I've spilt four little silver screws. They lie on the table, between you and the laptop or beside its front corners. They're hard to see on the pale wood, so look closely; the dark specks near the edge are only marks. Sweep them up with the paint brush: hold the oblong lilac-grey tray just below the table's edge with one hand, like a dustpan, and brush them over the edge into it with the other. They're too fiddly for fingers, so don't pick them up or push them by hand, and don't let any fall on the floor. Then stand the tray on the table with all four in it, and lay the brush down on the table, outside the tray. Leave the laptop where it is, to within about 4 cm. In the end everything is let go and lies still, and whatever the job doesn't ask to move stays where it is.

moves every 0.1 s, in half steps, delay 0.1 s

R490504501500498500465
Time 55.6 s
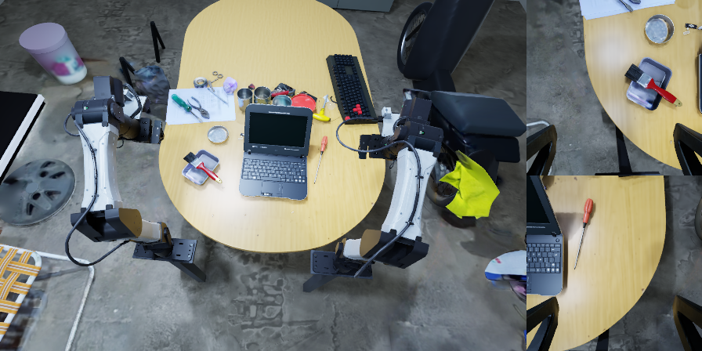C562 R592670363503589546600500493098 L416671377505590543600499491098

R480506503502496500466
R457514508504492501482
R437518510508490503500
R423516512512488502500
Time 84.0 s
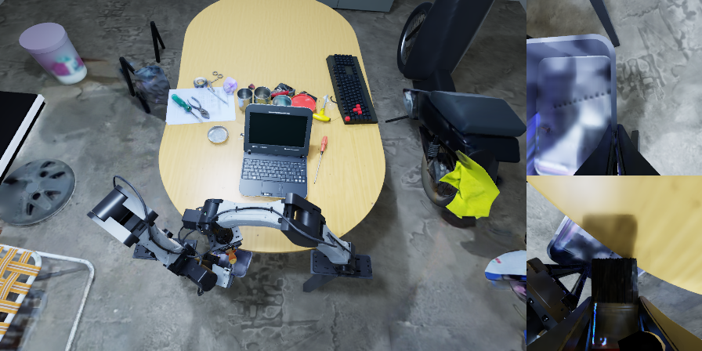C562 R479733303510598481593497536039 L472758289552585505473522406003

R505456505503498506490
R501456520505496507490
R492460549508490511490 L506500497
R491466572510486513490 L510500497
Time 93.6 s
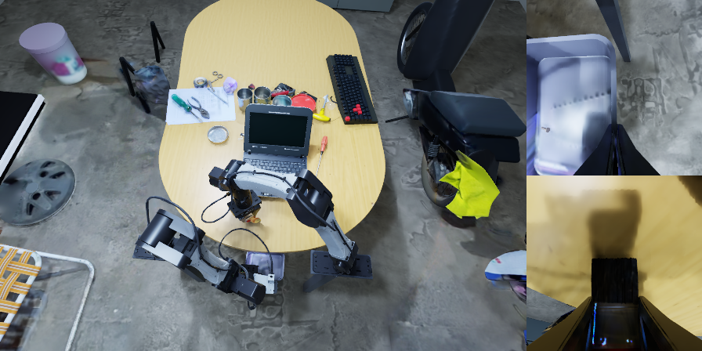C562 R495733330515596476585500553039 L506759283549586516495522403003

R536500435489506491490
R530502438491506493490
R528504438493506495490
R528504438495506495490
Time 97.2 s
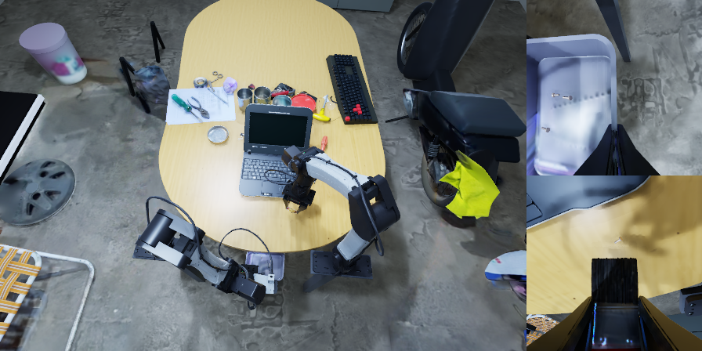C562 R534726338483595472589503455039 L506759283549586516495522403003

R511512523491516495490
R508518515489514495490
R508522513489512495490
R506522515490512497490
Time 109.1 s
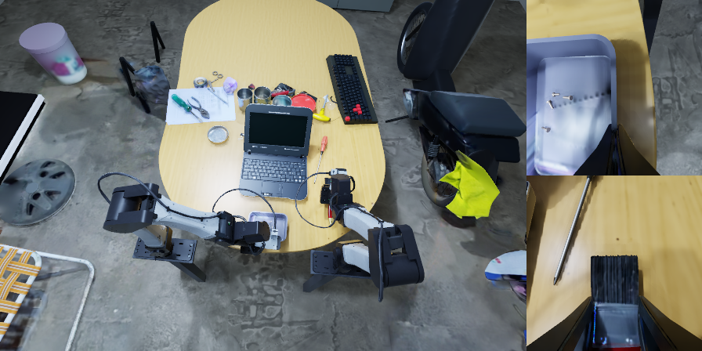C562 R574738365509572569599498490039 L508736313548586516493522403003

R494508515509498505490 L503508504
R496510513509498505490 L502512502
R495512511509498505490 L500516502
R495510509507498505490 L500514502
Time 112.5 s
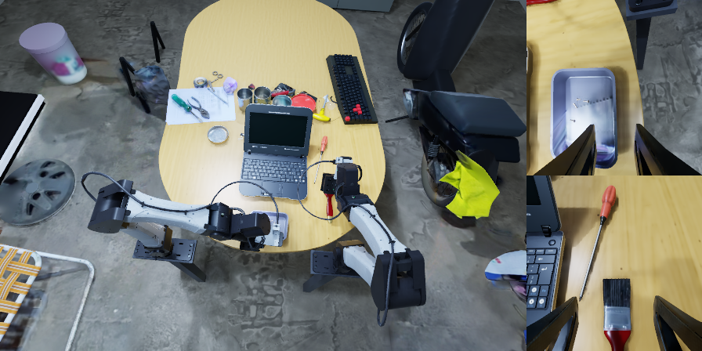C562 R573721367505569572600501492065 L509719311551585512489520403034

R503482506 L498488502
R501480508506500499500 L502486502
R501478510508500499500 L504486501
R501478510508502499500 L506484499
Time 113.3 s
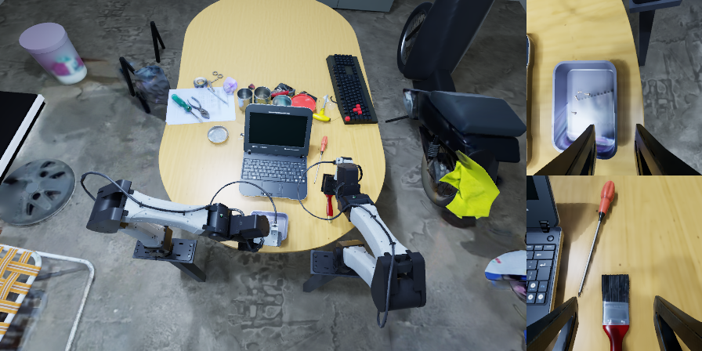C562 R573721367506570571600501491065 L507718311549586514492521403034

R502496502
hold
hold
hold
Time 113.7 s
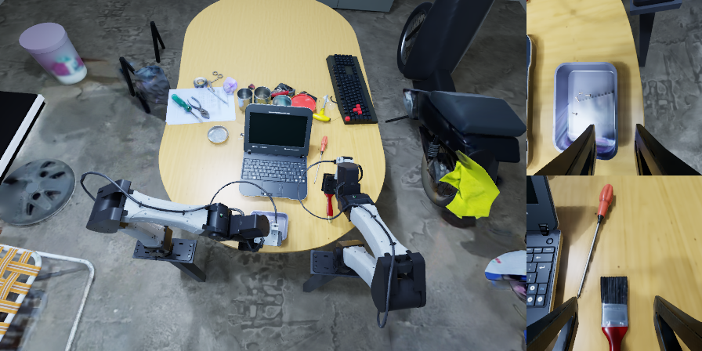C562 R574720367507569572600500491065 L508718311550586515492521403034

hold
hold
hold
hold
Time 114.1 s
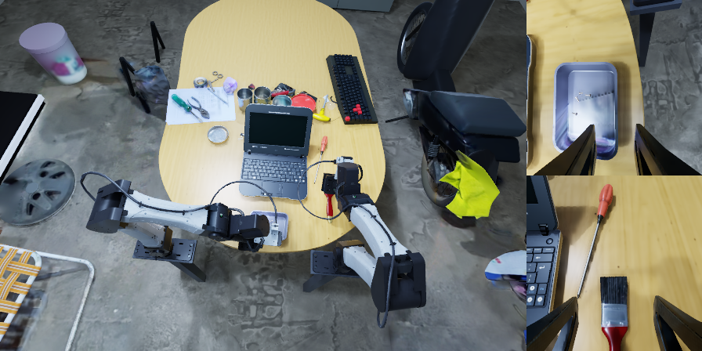C562 R574720367507569572600500491065 L508718311550586515492521403034

hold
hold
hold
hold
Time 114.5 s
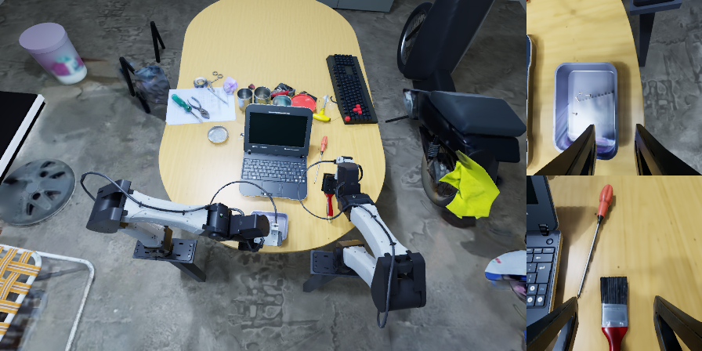C562 R574720367507569572600500491065 L508718311550586515492521403034

hold
hold
hold
hold
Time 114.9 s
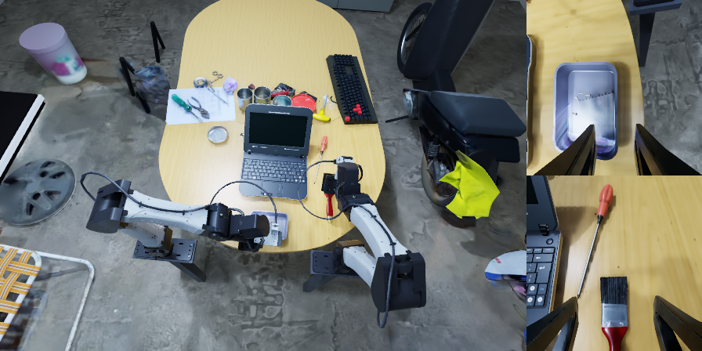C562 R574720367507569572600500491065 L508718311550585515492521403034

done
